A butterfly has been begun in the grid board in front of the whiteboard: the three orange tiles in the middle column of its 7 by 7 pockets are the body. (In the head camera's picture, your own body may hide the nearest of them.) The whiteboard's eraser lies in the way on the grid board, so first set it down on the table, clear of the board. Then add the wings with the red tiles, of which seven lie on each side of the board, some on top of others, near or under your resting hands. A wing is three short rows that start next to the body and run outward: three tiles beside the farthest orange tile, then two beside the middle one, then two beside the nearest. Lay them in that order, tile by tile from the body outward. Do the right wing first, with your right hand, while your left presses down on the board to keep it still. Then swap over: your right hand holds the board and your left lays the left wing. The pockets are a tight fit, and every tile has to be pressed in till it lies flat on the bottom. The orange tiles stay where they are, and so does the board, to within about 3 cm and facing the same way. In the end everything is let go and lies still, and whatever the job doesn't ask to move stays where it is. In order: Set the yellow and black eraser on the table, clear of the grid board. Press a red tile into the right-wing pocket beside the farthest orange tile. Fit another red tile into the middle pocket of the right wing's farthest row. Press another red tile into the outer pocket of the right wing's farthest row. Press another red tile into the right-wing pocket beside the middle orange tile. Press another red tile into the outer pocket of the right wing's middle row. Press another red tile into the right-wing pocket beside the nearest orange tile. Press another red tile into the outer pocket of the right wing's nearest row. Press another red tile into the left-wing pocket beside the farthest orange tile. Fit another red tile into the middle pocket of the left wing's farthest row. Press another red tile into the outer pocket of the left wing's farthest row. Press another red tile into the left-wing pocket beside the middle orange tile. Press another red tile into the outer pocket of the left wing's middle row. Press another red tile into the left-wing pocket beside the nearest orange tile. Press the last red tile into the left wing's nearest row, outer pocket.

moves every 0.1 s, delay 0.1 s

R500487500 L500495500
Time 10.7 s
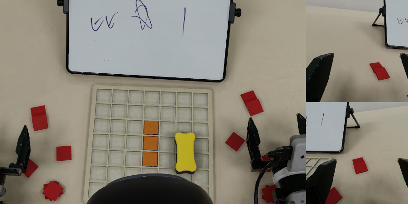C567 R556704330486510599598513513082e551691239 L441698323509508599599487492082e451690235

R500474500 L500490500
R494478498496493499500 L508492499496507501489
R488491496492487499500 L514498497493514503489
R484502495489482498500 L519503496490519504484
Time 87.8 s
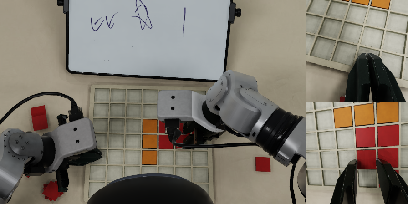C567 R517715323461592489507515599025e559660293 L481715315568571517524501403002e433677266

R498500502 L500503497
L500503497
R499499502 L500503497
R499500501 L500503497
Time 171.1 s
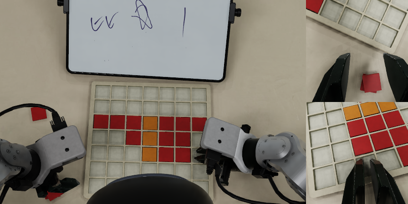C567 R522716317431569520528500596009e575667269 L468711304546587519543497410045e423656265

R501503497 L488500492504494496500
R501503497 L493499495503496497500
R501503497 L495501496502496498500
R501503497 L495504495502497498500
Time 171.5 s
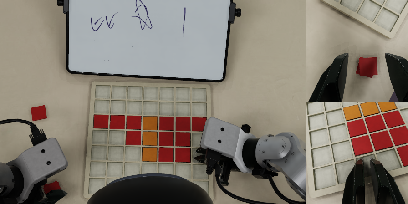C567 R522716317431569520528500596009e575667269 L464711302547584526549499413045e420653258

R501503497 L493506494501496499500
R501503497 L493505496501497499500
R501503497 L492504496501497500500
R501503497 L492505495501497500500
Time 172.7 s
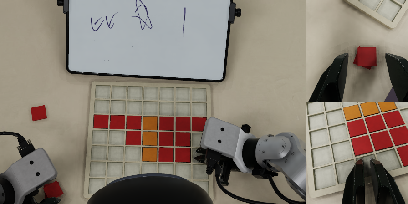C567 R522716317431569520528500596009e575667269 L461713300548583530554500416045e420651254

R501503497 L498501499
R501503497
R501503497
R501503497
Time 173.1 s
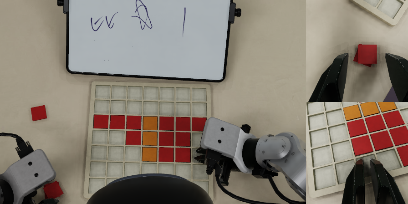C567 R522716317431569520528500596009e575667269 L461713300547583530554500416044e420651254

R501503497
R501503497 L501504499500500500493
R501503497 L501508499500500500493
R501503497 L501507499499500500493
R501503497 L500505500
R501503497 L500502500500500500495
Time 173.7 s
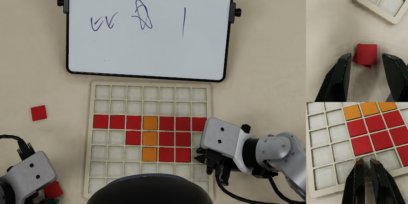C567 R522716317431569520528500596009e575667269 L461715300547583530554500416036e420652254

R501503497
R501503497
R501503497
R501503497
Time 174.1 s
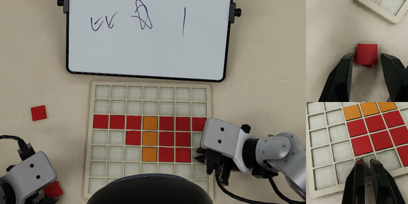C567 R522716317431569520528500596009e575667269 L461715299547583530554500416034e420652254

R501503497
R501503497 L500500500500500500479
R501503497 L500500500500500500479
R501503497 L500500500500500500489
R501503497 L500500500500500500489
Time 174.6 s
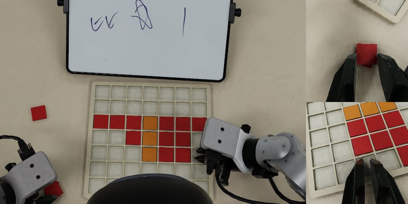C567 R522716317431569520528500596009e575667269 L461716299547583530554500416025e420652254

R501503497 L500500500500500500489
R501503497 L500497500
R501503497 L500493500
R501503497 L506488504498503500490
R501503497 L513484509497507501490
R501503497 L521488515495512503490
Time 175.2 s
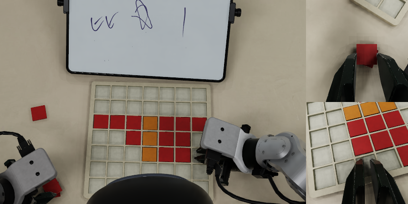C567 R522716317431569520528500596009e575667269 L464711303548583527549500413025e421653259

R501503497 L526494517492516504490
R501503497 L515501511493511505490
R501503497 L511505512493511508490
R501503497 L518504516493514507490
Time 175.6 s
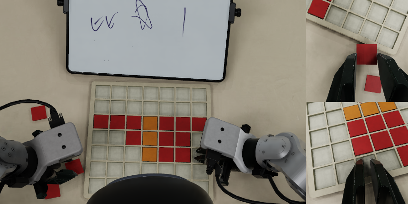C567 R522716317431569520528500596009e575667269 L473709309549586512532495405024e426658270

R501503497 L515502515495511506490
R501503497 L511506514495510507490
R501503497 L515505515495512506490
R501503497 L518503517497512505490
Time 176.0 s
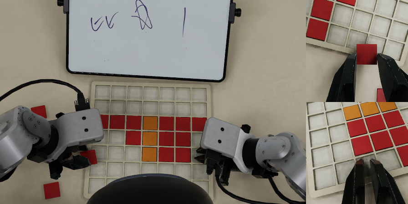C567 R522716317431569520528500596009e575667269 L479710314545589501518492402024e432659280

R501503497 L511504515497509505490
R501503497 L510503513498508505490
R501503497 L510502512499508504490
R501503497 L508501510499506503490
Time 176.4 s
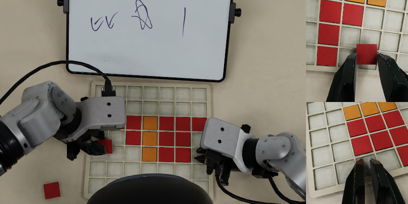C567 R522716317431569520528500596009e575667269 L483712319539592492507488401024e440659288

R501503497 L507500509500505502490
R501503497 L507499509500505502490
R501503497 L507498508500504501490
R501503497 L506500507
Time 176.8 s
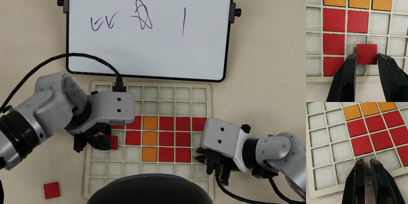C567 R522716317431569520528500596009e575667269 L485713321537592488502487401024e444659290

R501503497 L505502506
R501503497 L505501505
R501503497 L504499504
R501503497 L503498503
